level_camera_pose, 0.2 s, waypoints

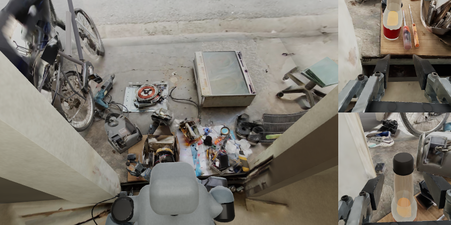R -306 1341 406, -83 32 46, 48 0 88, 60. L -293 1379 254, 4 60 80, 100 -9 2, 36. Camera 1511, -1 84 54, 100 1 0
R423835352417532546548500588060 L427845313504560580600491502036

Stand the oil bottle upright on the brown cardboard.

R427831350417532546548500588060
